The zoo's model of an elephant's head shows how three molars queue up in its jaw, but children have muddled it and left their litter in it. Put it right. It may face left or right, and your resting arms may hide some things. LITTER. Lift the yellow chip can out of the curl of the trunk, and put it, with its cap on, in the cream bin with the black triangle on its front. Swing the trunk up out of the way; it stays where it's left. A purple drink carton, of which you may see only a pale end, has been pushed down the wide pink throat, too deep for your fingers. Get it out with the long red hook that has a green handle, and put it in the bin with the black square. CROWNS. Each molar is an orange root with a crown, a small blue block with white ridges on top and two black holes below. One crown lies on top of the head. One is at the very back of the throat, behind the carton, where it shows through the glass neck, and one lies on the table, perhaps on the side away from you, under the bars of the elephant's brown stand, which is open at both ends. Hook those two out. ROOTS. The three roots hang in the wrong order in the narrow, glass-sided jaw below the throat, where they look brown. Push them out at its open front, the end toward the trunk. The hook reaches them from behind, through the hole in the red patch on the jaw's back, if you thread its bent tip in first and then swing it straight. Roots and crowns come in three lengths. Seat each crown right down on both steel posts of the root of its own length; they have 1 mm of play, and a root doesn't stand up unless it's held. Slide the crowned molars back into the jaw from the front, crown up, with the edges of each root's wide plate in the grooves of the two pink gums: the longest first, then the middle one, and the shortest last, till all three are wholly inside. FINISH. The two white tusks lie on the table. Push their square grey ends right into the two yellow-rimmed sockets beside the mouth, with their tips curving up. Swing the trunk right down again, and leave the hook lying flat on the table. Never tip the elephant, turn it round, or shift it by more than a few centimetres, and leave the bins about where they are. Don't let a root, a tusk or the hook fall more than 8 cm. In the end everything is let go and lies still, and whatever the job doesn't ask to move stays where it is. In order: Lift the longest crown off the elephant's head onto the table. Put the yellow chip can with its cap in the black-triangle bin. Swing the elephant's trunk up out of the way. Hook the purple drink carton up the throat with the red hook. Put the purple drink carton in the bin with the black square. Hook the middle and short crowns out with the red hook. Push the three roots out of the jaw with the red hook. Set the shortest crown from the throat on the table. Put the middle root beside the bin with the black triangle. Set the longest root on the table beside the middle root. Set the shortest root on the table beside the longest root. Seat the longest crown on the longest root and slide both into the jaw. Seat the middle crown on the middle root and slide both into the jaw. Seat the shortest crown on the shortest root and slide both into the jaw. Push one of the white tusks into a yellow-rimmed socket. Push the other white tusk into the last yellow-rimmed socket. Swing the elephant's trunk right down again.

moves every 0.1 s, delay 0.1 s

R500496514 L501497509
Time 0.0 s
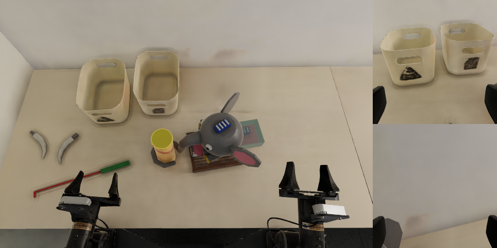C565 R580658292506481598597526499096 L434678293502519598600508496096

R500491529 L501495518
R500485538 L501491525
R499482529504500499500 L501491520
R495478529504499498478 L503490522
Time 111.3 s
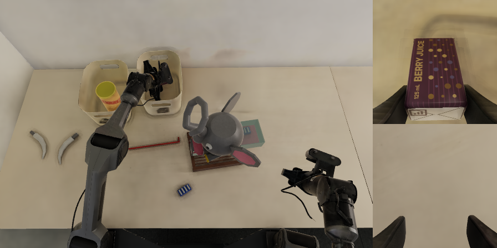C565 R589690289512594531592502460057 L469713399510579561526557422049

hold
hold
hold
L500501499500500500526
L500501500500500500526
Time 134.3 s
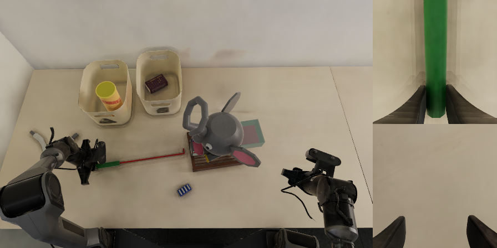C565 R589690289512594531592502460057 L412726308504600504512503401018

hold
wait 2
L504502499499500501490
L509504499
L517504501
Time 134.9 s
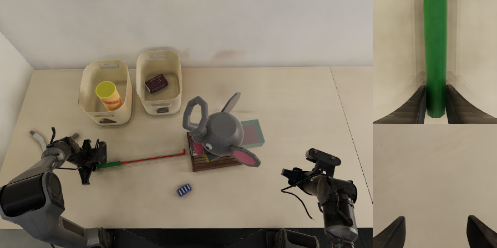C565 R589690289512594531592502460057 L413726308504600503512503401018

L523503503499500502490
L530501506
L534500507
L536500507
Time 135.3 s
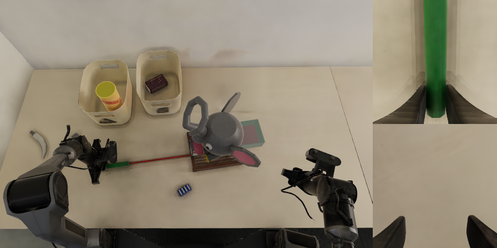C565 R589690289512594531592502460057 L422727308503600501511501401018

L536500508
L536499509
L537499511
L537498513503499501490
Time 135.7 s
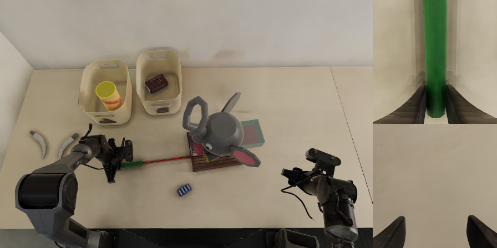C565 R589690289512594531592502460057 L435728309503600500511499401018

L538498513503499501490
L538498513
L538497513
L525497510
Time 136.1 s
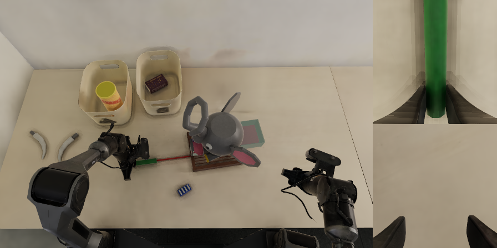C565 R589690289512594531592502460057 L449728312502600501511501401018

L511497506
L501498510
L498498515
L497497519
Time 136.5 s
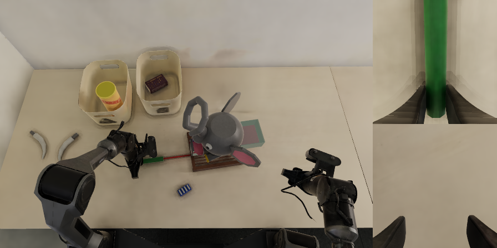C565 R589690289512594531592502460057 L454728313502600501512501401018

L496497521
L494497521
L494497521501500501490
L495497515
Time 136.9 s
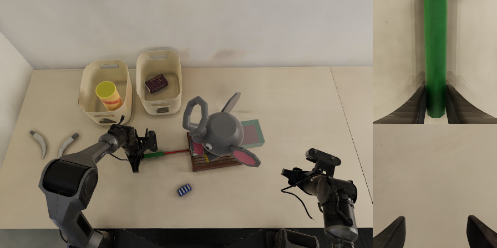C565 R589690289512594531592502460057 L453728319502600501512501401018

L496497509
L489498504
L482498503
L473498501501500502490
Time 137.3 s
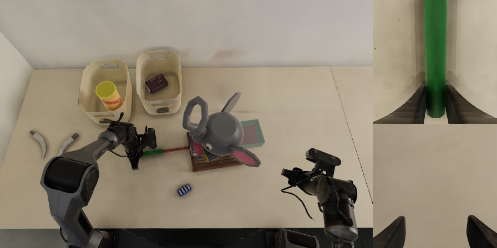C565 R589690289512594531592502460057 L452728321501600501512501401018

L468498498
L463497497
L460497497
L458496498503502501490
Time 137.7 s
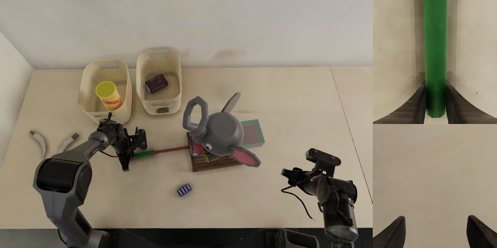C565 R589690289512594531592502460057 L442728319501600499514499401018

L459496498503502501490
L459496499503502501490
L459496499503501501490
L459496499503501501490
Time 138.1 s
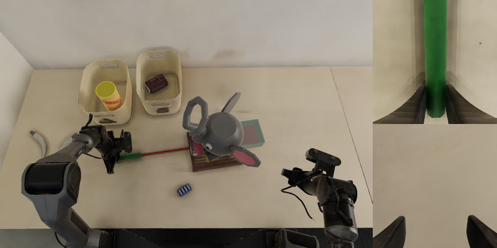C565 R589690289512594531592502460057 L430729316501600498513498401018

L459496498503501501490
L461496498503501501490
L463495499503501501490
L467496499503501501490
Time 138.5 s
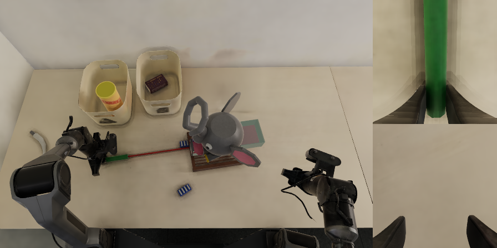C565 R589690289512594531592502460057 L417729315501600499512499401018

L469496500
L479496502
L480496503
L480496502
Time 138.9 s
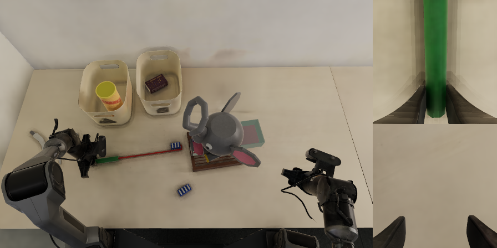C565 R589690289512594531592502460057 L409728313501600500512500401018

L480497502
L485498502
L487498502
L488498502
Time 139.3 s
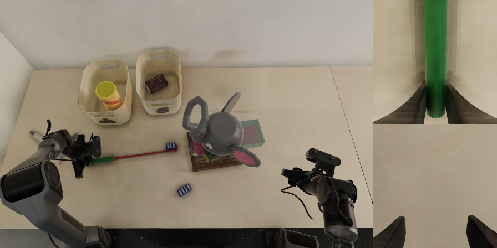C565 R589690289512594531592502460057 L404728313501600501511501401018

L488498501
L488497501
L488497501
L488497501
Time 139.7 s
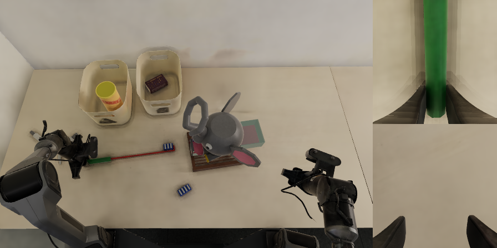C565 R589690289512594531592502460057 L402728313501600501511501401018

L490498501
L493498502
L495498502
L496498502
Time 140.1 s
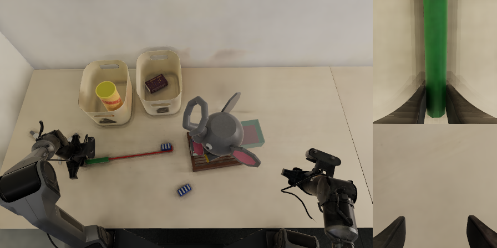C565 R589690289512594531592502460057 L400728313501600501511501401018

L496498502
L497498502
L497498502
L498498501
hold
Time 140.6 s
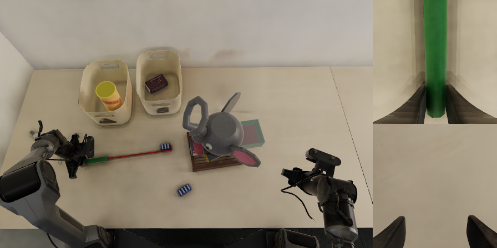C565 R589690289512594531592502460057 L399728313501600502511502401018

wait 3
L505494497500499501490
L509488493
L507479500
L505474507
